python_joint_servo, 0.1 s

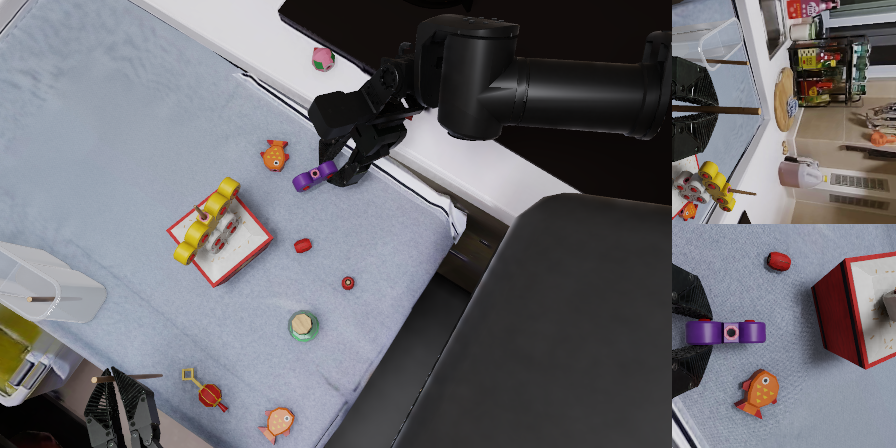R joints 9 -37 17 -111 10 42 48, 345 -211 36, 25 43 -87, 86 -51 0, 22. L joints 41 27 8 -128 20 1 -24, 369 177 259, 81 -56 -18, -57 -82 -1, 5. Camera 176 27 926, 12 -19 -97, -84 -55 0
right.servo_j([0.155, -0.648, 0.299, -1.945, 0.168, 0.734, 0.831])
right.gripper.move(0.022)
left.servo_j([0.717, 0.474, 0.135, -2.236, 0.344, 0.013, -0.414])
left.gripper.move(0.005)

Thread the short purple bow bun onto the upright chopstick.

right.servo_j([0.151, -0.704, 0.265, -2.125, 0.161, 0.871, 0.908])
right.gripper.move(0.000)
left.gripper.move(0.000)
